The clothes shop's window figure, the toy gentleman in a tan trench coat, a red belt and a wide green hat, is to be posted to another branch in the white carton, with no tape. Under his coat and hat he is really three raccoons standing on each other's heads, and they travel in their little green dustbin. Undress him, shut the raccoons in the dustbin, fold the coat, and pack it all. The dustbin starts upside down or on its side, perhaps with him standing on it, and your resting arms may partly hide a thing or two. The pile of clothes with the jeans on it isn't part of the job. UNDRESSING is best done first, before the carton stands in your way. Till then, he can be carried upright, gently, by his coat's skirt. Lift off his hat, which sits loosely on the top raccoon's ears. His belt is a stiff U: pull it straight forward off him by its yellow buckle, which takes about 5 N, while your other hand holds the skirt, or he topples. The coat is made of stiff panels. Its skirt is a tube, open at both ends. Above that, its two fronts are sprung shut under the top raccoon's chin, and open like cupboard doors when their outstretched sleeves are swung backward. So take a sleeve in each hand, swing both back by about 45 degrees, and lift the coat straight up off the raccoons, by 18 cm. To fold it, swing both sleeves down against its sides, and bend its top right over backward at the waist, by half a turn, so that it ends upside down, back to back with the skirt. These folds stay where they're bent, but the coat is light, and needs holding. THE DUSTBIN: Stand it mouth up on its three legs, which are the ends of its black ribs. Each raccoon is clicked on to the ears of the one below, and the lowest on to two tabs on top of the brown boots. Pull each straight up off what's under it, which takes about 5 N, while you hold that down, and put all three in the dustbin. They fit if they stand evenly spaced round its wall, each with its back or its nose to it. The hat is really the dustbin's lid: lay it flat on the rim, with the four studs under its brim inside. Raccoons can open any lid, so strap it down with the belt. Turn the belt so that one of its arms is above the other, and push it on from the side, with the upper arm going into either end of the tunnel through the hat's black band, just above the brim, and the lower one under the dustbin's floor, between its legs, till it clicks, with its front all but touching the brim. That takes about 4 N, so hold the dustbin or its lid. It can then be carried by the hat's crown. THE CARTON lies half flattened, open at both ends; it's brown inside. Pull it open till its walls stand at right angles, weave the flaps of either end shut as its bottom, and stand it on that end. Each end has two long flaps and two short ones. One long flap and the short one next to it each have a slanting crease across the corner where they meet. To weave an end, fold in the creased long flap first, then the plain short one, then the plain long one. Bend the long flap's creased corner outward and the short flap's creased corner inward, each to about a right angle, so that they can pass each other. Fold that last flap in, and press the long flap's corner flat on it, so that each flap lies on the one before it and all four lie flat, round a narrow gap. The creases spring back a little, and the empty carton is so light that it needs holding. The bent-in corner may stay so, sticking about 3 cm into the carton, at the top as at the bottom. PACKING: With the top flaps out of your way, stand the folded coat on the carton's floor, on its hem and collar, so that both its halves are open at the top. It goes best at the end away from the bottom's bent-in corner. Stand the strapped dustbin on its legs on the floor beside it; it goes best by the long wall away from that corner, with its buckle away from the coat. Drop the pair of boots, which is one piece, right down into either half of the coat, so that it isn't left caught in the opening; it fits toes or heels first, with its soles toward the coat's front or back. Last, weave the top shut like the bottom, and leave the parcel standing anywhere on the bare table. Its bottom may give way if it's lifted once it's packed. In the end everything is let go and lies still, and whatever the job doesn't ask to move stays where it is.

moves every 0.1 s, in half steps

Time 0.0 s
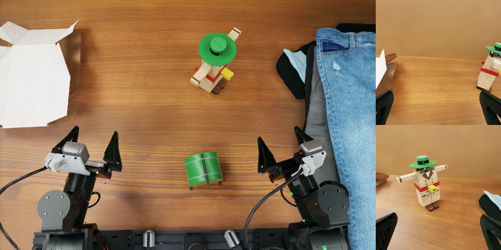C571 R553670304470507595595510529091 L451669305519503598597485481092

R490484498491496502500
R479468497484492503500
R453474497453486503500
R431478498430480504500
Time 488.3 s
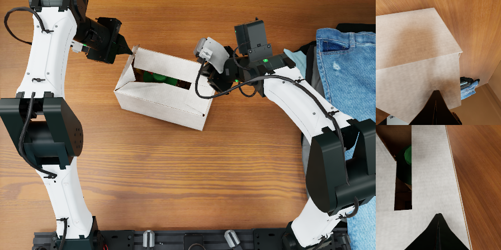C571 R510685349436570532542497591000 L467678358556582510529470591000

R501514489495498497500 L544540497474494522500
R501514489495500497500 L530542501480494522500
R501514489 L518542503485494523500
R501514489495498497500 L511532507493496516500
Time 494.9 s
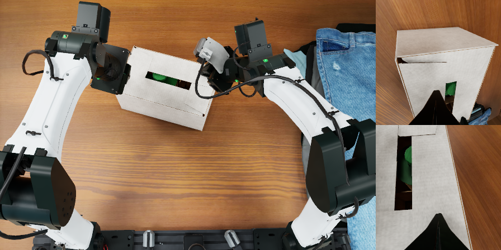C571 R510685349436570532542497591000 L464676342526592530527464589000

R499514490 L476404478537502488500
R499514490 L485426482531502490500
R499514490 L495470488513502494500
R501514489 L499500493499502496500
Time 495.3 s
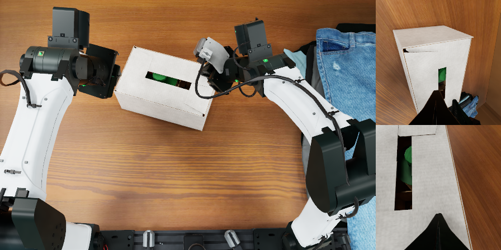C571 R510685349436570532542497591000 L462667339529587540526452584000

R499514490
R499514490
R499514490
R499514490
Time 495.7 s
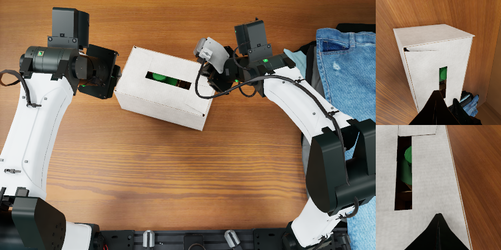C571 R510685349436570532542497591000 L462667339531587539526453584000

R499514490
R499514490
R499514490
R499514490
R499514490
R499514490
R501514492
R499514490
R499514490
R497476500504498499500 L493482498508500501540
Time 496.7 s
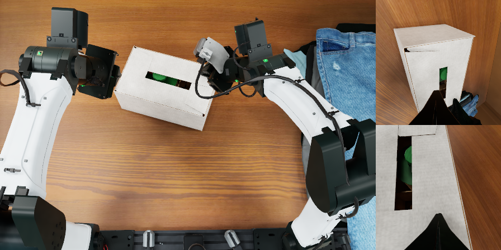C571 R510685349436570532542497591000 L462668339531587539525453584009

R495436509511498501500 L486464496516500500540
R496416508511500501500 L470456483520500496540
R497394515515500503500 L458448472525502495540
R510372515521504506538 L451446460525502495540
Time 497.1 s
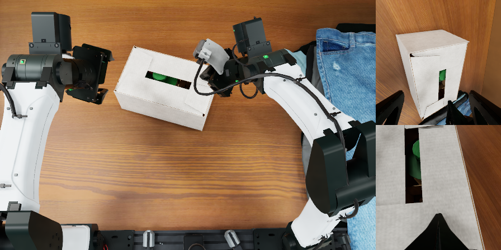C571 R511684346439575526542503591008 L455663336531584545523447582077

R523352518526510509538 L452450454523504494522
R536358490529516513540 L458458457522506495507
R544372466527520514540 L465462461519508495500
R560390437522526513540 L483474470513510497500
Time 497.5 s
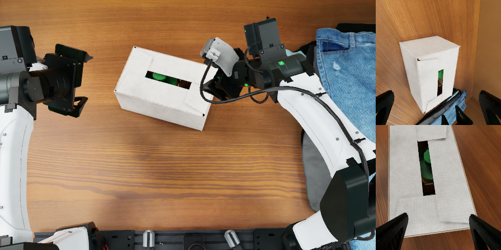C571 R515672338440573532547500588075 L446657331533578553520439577091

R564404431516530513523 L495480478510508497500
R561406433516530513508 L504498486506508498500
R560408437516530513500 L505510493500504497500
R547420456516524513500 L505508493
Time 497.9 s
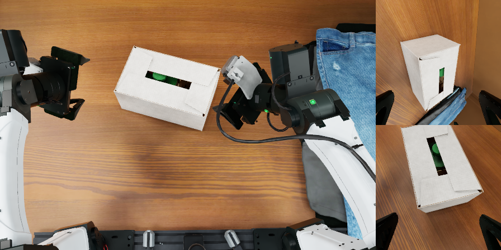C571 R524664324442570541558500582090 L446657330535577553522438576091

R536432475516520510500 L505502496
R515458493509512508500 L505502496
R498478501504504505500 L505502496
R495478507505502503500 L505502496
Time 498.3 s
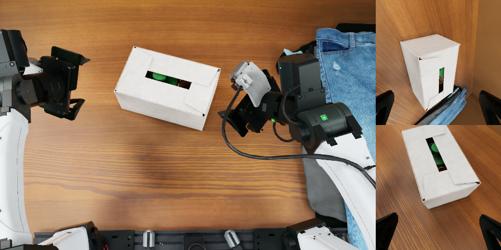C571 R526663321444570544562501578090 L446658330535577553522438576091

R498474510508502504500 L505502496
R499468508509500505500 L503500497
R499468508509500505500 L502496499
R499468508511500504500 L502496499
